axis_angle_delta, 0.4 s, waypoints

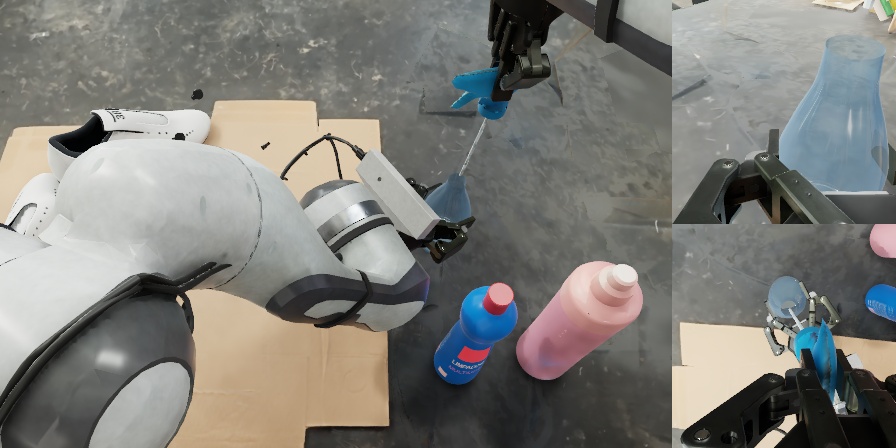R 552 -212 380, 0 0 -100, -100 0 0, 18. L 574 -216 87, 48 -80 -35, -86 -51 1, 69. Camera 125 0 855, 49 -4 -87, -8 -100 0

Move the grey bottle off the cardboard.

right position: 1.3 0.5 -12.3; rotation: 0.19 0.98 -0.09 2.2; gripper: 0.0
left position: 0.0 0.0 0.0; rotation: -0.53 0.82 0.22 0.1; gripper: 2.9
